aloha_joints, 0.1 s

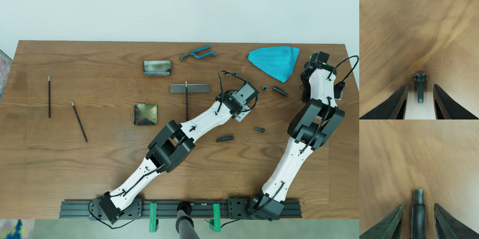R joints -25 150 129 -60 35 83, 440 -567 33, -12 -57 -81, -94 34 -9, 36. L joints -52 147 126 -37 -2 -5, 400 -225 43, 37 -37 -85, -70 -72 1, 31. Camera 33 34 909, 34 -2 -94, 0 -100 2
[-0.904, 2.573, 2.191, -0.649, -0.039, -0.087, 0.34, -0.440, 2.617, 2.257, -1.048, 0.608, 1.449, 0.40]

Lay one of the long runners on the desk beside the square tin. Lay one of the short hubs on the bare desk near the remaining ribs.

[-0.906, 2.600, 2.171, -0.634, -0.047, -0.095, 0.35, -0.444, 2.641, 2.264, -1.033, 0.605, 1.455, 0.39]
